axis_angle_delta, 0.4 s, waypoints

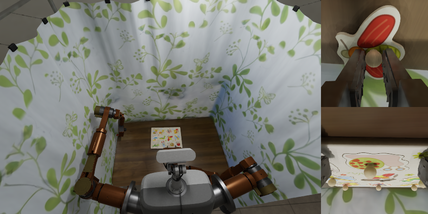R 404 -48 24, 71 -2 -71, 3 100 0, 65. L 582 446 24, -5 30 -95, -99 -15 0, 11. Camera -125 61 1298, 62 -2 -78, -6 -100 -2

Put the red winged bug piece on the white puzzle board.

right position: -0.2 0.0 -0.2; rotation: -0.01 0.88 -0.47 1.1; gripper: 6.5
left position: 0.2 -0.7 5.1; rotation: 0.72 -0.64 -0.26 0.1; gripper: 0.0
